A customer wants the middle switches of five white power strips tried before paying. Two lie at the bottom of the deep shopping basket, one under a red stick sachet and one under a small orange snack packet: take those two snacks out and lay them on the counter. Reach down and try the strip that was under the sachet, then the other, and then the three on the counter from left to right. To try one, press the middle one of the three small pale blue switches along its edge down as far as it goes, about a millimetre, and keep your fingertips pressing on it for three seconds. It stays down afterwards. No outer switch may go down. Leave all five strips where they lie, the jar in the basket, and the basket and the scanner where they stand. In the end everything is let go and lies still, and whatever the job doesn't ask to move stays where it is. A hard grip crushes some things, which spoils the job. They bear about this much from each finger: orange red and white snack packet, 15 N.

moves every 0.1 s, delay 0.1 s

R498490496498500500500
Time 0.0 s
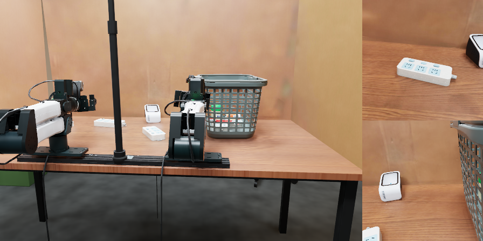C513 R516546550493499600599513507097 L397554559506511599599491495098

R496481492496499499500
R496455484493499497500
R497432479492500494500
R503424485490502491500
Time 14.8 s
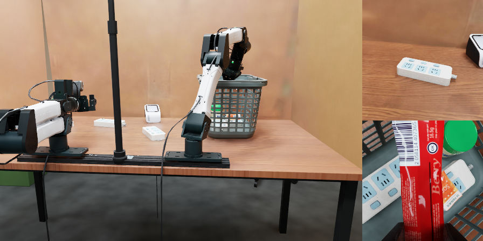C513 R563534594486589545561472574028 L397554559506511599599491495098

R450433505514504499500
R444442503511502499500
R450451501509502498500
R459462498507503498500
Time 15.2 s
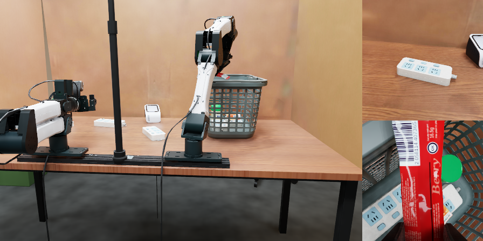C513 R545519598487584553561465571028 L397554559506511599599491495098

R472471496505504499500
R471474496504503499500
R468475497504502498500
R460474498505501497500
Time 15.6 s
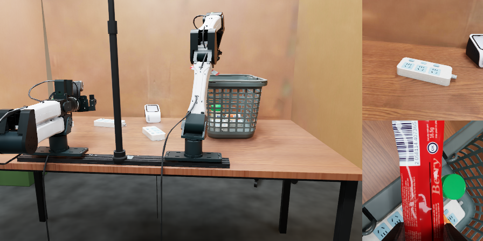C513 R536517599487584552561465571028 L397554559506511599599491495098

R469475496505501498500
R471477495505502498500
R470479497505502498500
R462481498504501499500
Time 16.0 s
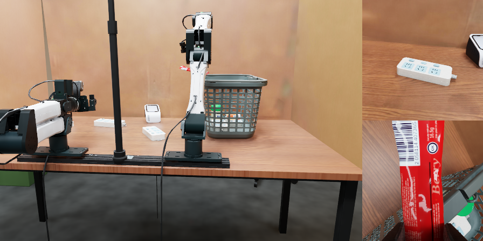C513 R523517601487585551558465574028 L397554559506511599599491495098

R471481498504501499500
R476488501503501500500
R476498504501501500500
R469509507499500500500
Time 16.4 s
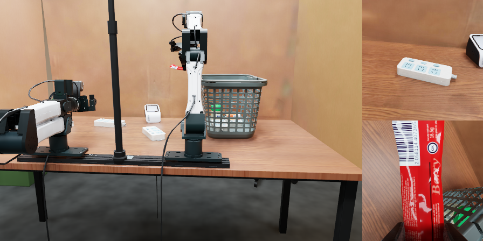C513 R510515601486585551556464575028 L397554559506511599599491495098

R475510507
R481521507495500500500
R485527510494500500500
R482534513493499500500
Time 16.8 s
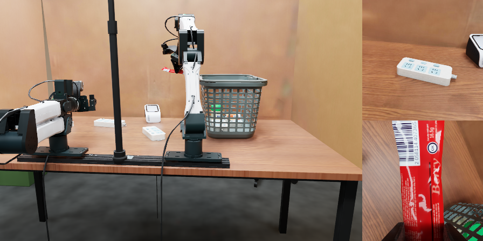C513 R502520604484586548554466577028 L397554559506511599599491495098

R485527509494499500500
R489528508494499501500
R492529509495499501500
R490537510494498502500
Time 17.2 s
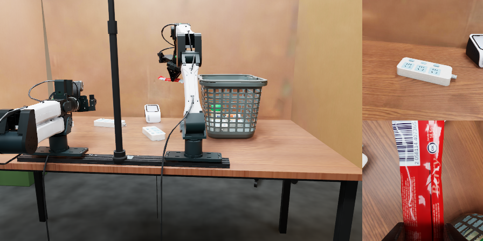C513 R498530608483589543552471580028 L397554559506511599599491495098

R490531507494498502500
R490532506494497502500
R491532507495497503500
R490538508494496503500
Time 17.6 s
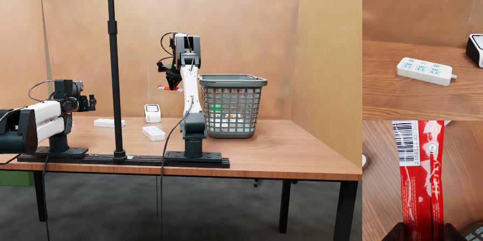C513 R496542611483591537551476583028 L397554559506511599599491495098

R491532505494496503500
R492532505495496503500
R492533506496496503500
R492538506496495503500
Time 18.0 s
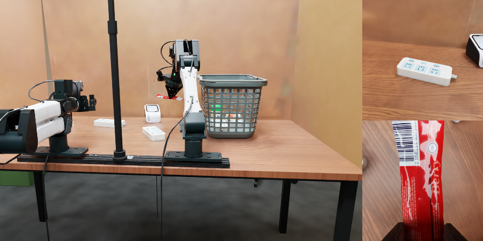C513 R494555614480593531550482585028 L397554559506511599599491495098

R493532503495496503500
R494534501495496503500
R495534503497496503500
R495539504496496503500
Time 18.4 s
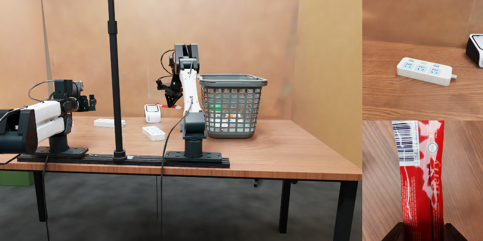C513 R493567616478594527547486587028 L397554559506511599599491495098

R496533501496497503500
R497534500496497503500
R498531500498497503500
R499532501498498503500
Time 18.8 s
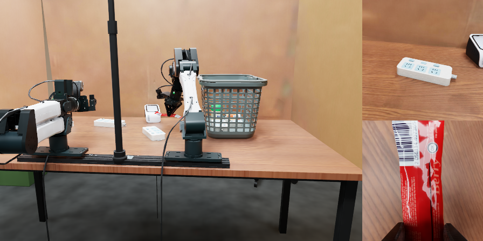C513 R491579617476594524546489588028 L397554559506511599599491495098

R500530499497498502500
R500523499498499502500
R501517498498499502500
R501513497497499502500
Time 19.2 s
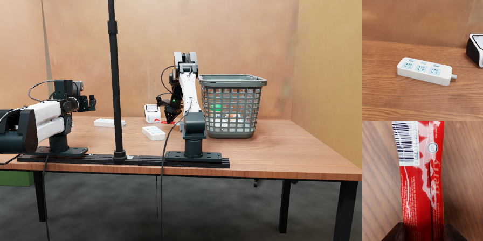C513 R491587617476595522545491589028 L397554559506511599599491495098

R501512497497499501500
R501512498497499501500
R502510498497499501500
R502510499
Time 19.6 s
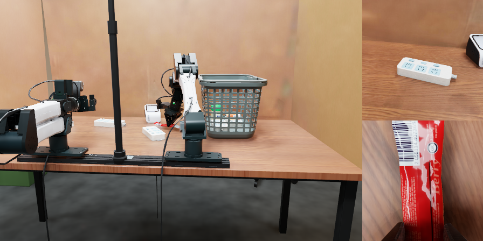C513 R491591616476595519545494589028 L397554559506511599599491495098

R502509499498499501500
R502507499
R502505500
R502503500
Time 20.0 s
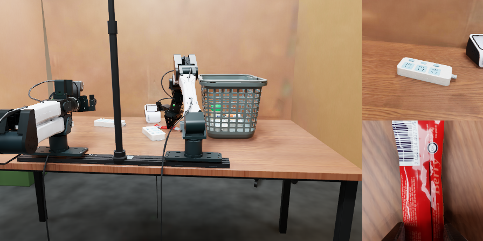C513 R491593615476596517545495589028 L397554559506511599599491495098

R502503500
R502503500
R501503500
R501503500
R501503500
R500503500
R500503500
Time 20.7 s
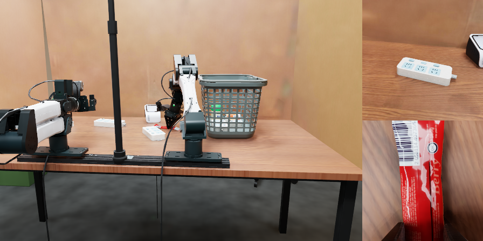C513 R491593616475595517544495590028 L397554559506511599599491495098

R500503500
R500503500
R500503500
R500502500
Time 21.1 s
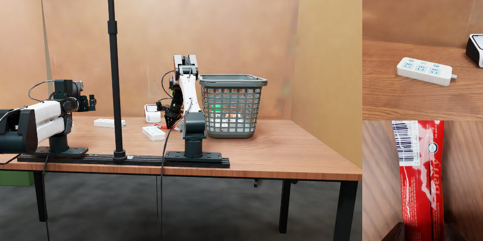C513 R491593616475595517544495590028 L397554559506511599599491495098

R500502500
R500502500499501500522
R500502500499500500522
R500502499499500500512
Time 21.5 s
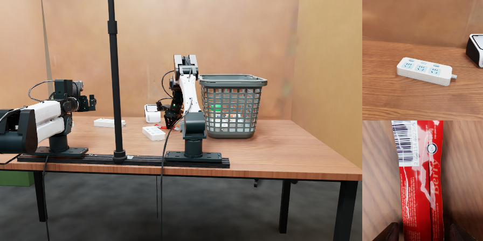C513 R491593616474595517544496590049 L397554559506511599599491495098

R501502499
R502502499
R502502499
R501492501502501499500
R501482503504501499500
R501471505506501499500
R501460507509501500500
R501440508509503500500
R502420508510505500500
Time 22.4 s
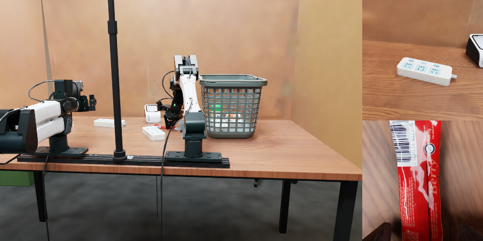C513 R491593616473595517544497590049 L397554559506511599599491495098

R501423512511505500517
R502409517515510501517
R503427512513509501508
R505418509512514501500
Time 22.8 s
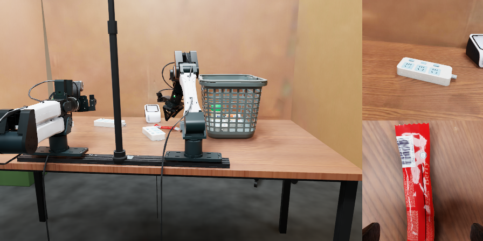C513 R491580616474595519548495588065 L397554559506511599599491495098

R507408506513519502500
R506418507513517501500
R508410506515520502500
R507429503512515501500
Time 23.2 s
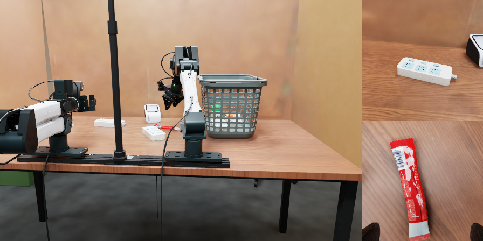C513 R493563617477593527561492579065 L397554559506511599599491495098

R510425500512519502500
R513418498513523502500
R511425498513519502500
R515420498515521503500
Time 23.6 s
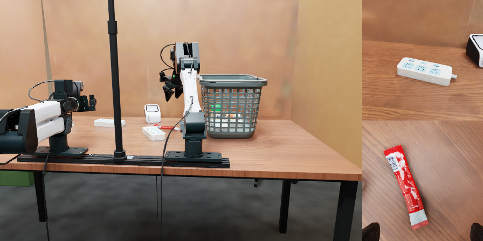C513 R495554616481592533572491569065 L397554559506511599599491495098

R519420494514523503500
R525418492514527504500
R520430494514521503500
R525430492514523503500
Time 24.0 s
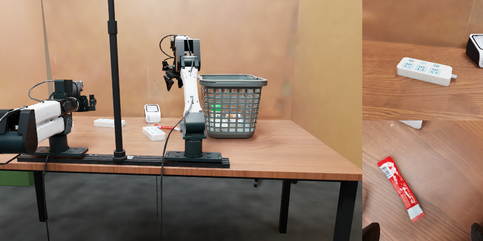C513 R499541615486590541584489554065 L397554559506511599599491495098

R530433490514525503500
R536430489514528504500
R542429488515530504500
R544432488515531505500
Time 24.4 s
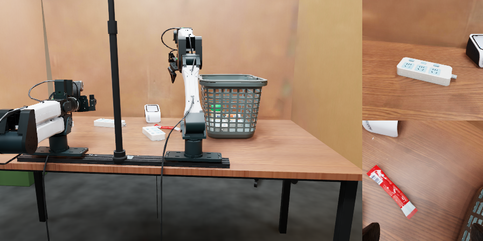C513 R508530614494587549595489531065 L397554559506511599599491495098

R546440487514531505500
R548446487513531505500
R550452486512531505500
R551454486512531504500
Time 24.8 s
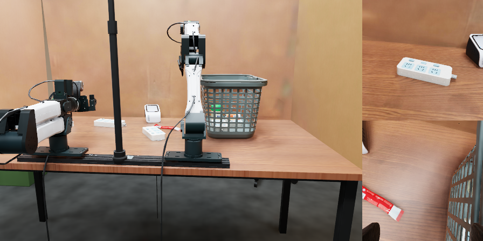C513 R521524612505585553600493502065 L397554559506511599599491495098

R550459486511531504500
R550462486511531504500
R549471488510531504500
R549478489509531504500
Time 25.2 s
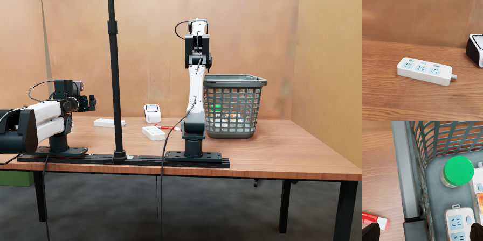C513 R534521610514584553597498477065 L397554559506511599599491495098

R547486491508531503500
R546493493506530503500
R532494492504523502500
R531501494503522502500
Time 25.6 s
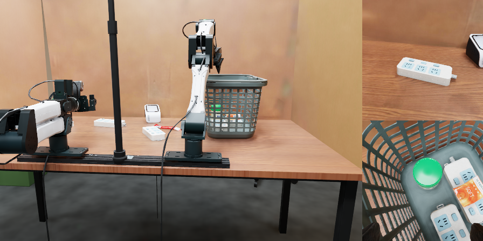C513 R548523608526584549586504449065 L397554559506511599599491495098

R532506496503524502500
R527503496503520501500
R529511496502522500500
R529516497501524500500
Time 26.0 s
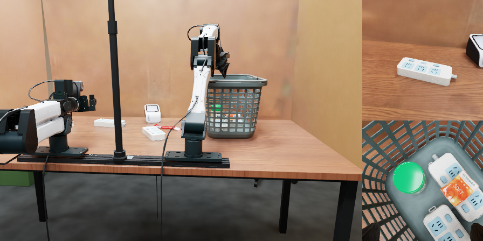C513 R554528608530585544577506436065 L397554559506511599599491495098

R524512496501521500500
R525517496501522500500
R525519496502524500500
R522515496502521499500
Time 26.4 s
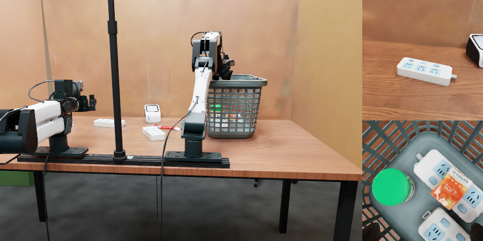C513 R559538609535587536564506423065 L397554559506511599599491495098

R521520495501522499500
R521522496501523498500
R519519496501522498500
R519523496501523498500
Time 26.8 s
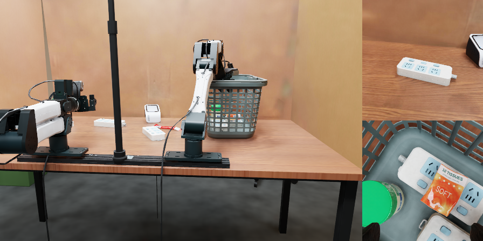C513 R562549609538589526549505413065 L397554559506511599599491495098

R519523496502523497500
R519521495502522497500
R516510494502517497500
R515505495503515496500
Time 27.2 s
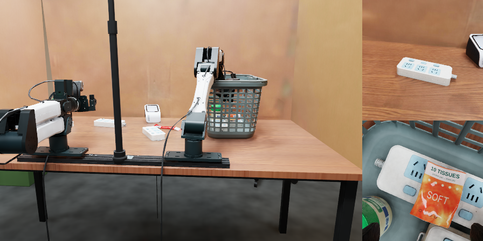C513 R565562609541590515530503405065 L397554559506511599599491495098

R513502496504514495500
R512504496503513495500
R511504495502512496500
R511502496502510496500
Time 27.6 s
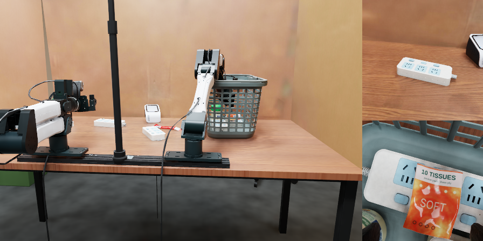C513 R566566608542590513522503403065 L397554559506511599599491495098

R511498497502509496500
R511496497502508495500
R511495497502508495500
R511493498503508495500
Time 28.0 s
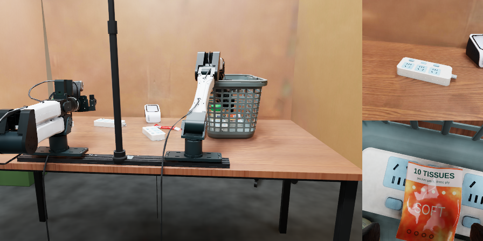C513 R566571608542590509517502401065 L397554559506511599599491495098

R511491498503507495500
R511489498503506495500
R510486499503505495500
R510485499503504495500
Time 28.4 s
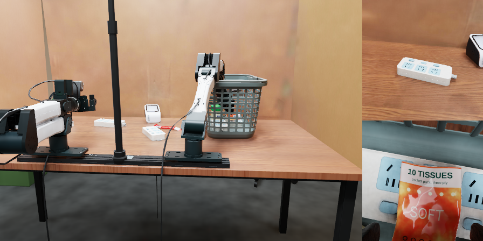C513 R566573608542590507513502401065 L397554559506511599599491495098

R510484499503504495500
R510482499504504494500
R508483500504503495500
R506484500503502496500
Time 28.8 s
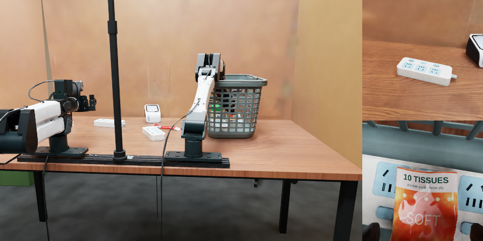C513 R568573607545589506510502401065 L397554559506511599599491495098

R503486500503501498500
R501486501503500499500
R500487501
R500488501
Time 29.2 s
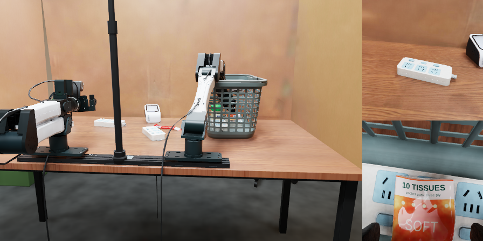C513 R569572607546588506510502400065 L397554559506511599599491495098

R500492501
R499498501
hold
R499502500
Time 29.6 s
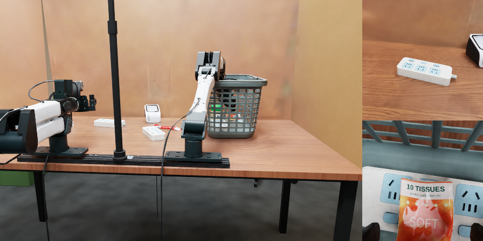C513 R569569607547588508510504401065 L397554559506511599599491495098

R499502500
R499502500
R499502500
R499502500
R499502500
R499502500
R499502500
R499502500
R499502500
R499502500
R501504500
R503507501
R504509500
R505512499
R503513498
R502513498
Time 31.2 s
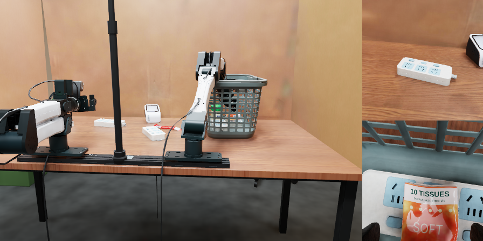C513 R570570608547588510510506401065 L397554559506511599599491495098

R502516498497500501500
R502518498497500501500
R502519498
R502520498497501501500
